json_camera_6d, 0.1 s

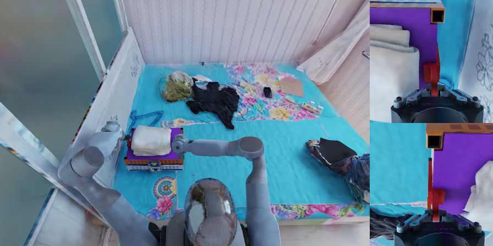R -27 112 1249, -2 -4 100, -100 1 -2, 12. L -391 115 1241, -1 22 98, -100 1 -1, 12. Camera 1236, 0 -67 -74
{"right": {"position": [-0.027, 0.112, 1.249], "rotation": [0.008, 0.999, 0.045, -1.000, 0.009, -0.018], "gripper": 0.012}, "left": {"position": [-0.391, 0.115, 1.241], "rotation": [0.016, 0.976, -0.217, -1.000, 0.014, -0.010], "gripper": 0.012}}

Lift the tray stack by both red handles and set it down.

{"right": {"position": [-0.027, 0.120, 1.257], "rotation": [0.007, 0.999, 0.037, -1.000, 0.008, -0.020], "gripper": 0.000}, "left": {"position": [-0.391, 0.124, 1.249], "rotation": [0.016, 0.974, -0.224, -1.000, 0.014, -0.012], "gripper": 0.000}}
